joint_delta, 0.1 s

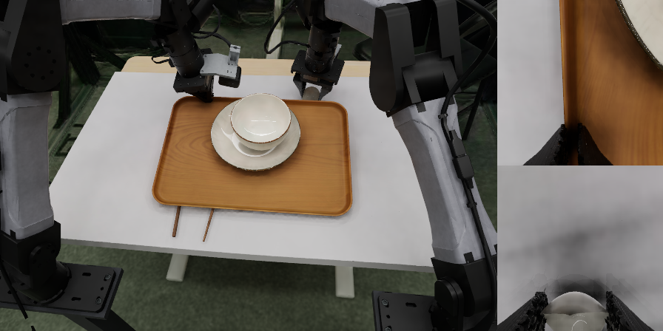R joints 22 147 133 -68 -1 37, 486 -109 23, 11 7 -99, -26 -96 -10, 40. L joints -22 122 97 -53 5 67, 419 122 62, 16 -17 -97, -99 0 -16, 9. Camera -167 -67 560, 62 12 -78, 11 -99 -6

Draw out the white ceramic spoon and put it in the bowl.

R501498500498501502460 L500500500500500500491
